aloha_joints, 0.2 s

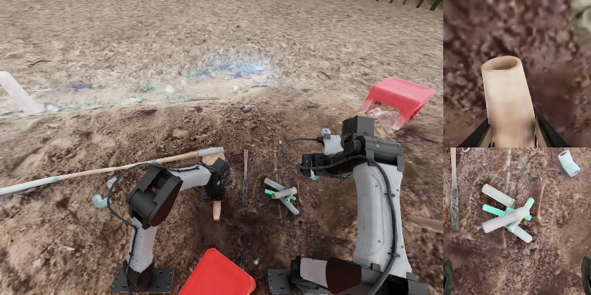R joints -13 77 97 -84 -7 -10, 271 -311 328, 45 1 -89, -2 -100 -3, 98. L joints -35 118 74 -39 7 -35, 311 21 18, 5 -17 -98, -1 -98 17, 30. Camera -90 8 835, 66 -1 -75, 1 -100 2
[-0.618, 2.056, 1.297, -0.677, 0.115, -0.619, 0.31, -0.233, 1.338, 1.695, -1.472, -0.120, -0.182, 1.00]

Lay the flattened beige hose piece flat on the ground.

[-0.622, 2.060, 1.313, -0.683, 0.129, -0.630, 0.24, -0.233, 1.338, 1.695, -1.472, -0.120, -0.182, 1.00]
